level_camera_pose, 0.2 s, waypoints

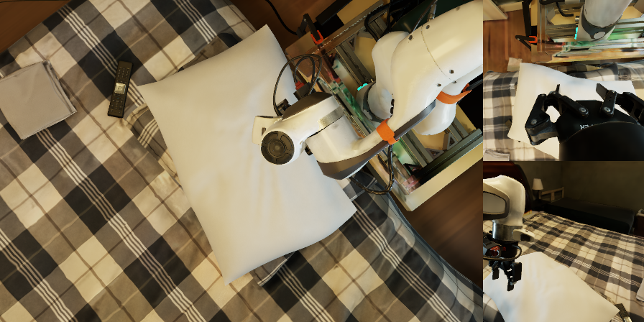R 167 1282 198, 27 91 30, 60 8 -80, 87. Camera 1593, 1 100 8, 100 -1 0
R542820299527591530560508420087

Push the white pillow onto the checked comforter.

R546826306525592530558511419087
